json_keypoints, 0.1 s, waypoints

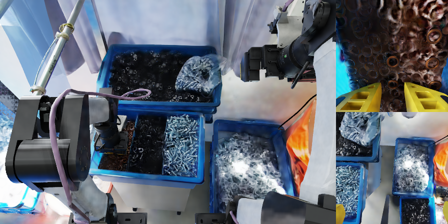R 272 -219 324, 48 -2 -87, 0 -100 2, 94. L 233 179 -7, 0 0 -100, -6 -100 0, 24. Camera -87 9 710, 55 0 -83, 0 -100 0
{"right": {"points": [213.9, -217.1, 428.9, 271.8, -161.9, 322.8, 272.2, -276.3, 325.1]}, "left": {"points": [233.9, 178.6, 113.4, 232.0, 157.0, -6.7, 234.7, 200.8, -6.6]}}

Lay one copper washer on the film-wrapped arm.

{"left": {"points": [228.8, 178.2, 102.2, 226.7, 157.5, -17.9, 229.3, 200.2, -17.7]}}
